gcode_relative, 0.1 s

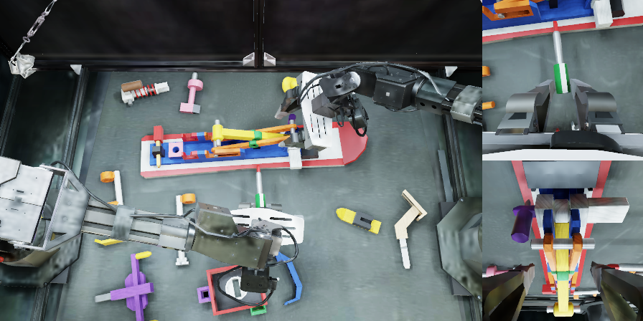R 216 -50 103, -5 51 -86, -100 -8 1, 54. L 56 -9 83, 45 -1 -89, -4 -100 0, 19. Camera -127 -7 849, 35 5 -94, 3 -100 -4

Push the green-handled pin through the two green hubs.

T1 G91 G1 X0.3 Y0.4 Z0.5
T2 G91 G1 X2.8 Y-1.1 Z-0.2 A-0.1 B-0.3 C1.0 S0.0
